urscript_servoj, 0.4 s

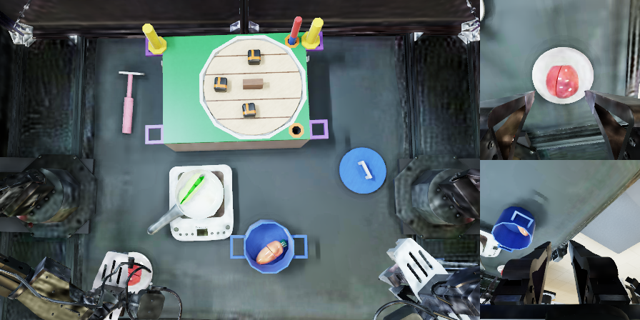R joints 35 -33 29 -1 72 0, -149 -256 252, -20 29 -94, -81 -58 0, 20. L joints -42 -6 39 0 57 -33, -184 271 75, 0 0 -100, -98 18 0, 60. Camera -1 0 851, 11 1 -99, 0 -100 -1
servoj([0.6060, -0.5712, 0.5004, -0.0088, 1.2633, -0.0026]) # right
rq_move(170) # right
servoj([-0.7311, -0.1124, 0.6850, -0.0046, 0.9939, -0.5776]) # left
rq_move(7) # left

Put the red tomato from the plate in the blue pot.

rq_move(168) # right
servoj([-0.7373, -0.0342, 0.7406, -0.0027, 0.8649, -0.5849]) # left
rq_move(0) # left
